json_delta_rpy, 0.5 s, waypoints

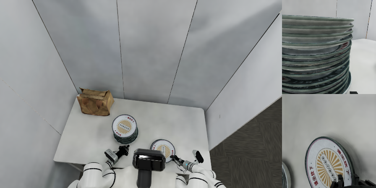R 216 -208 63, 41 50 -77, -51 -57 -64, 25. L 284 135 36, 76 -55 -34, -58 -81 0, 0. Camera -94 24 1387, 54 3 -84, 8 -100 2

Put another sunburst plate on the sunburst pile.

{"right": {"position": {"x": -13.3, "y": -13.0, "z": 0.6}, "rotation": {"roll": -1.0, "pitch": 0.9, "yaw": 0.5}, "grip": 0.42}, "left": {"position": {"x": -0.1, "y": 0.2, "z": -0.6}, "rotation": {"roll": -0.1, "pitch": 0.0, "yaw": 0.1}, "grip": 0.01}}
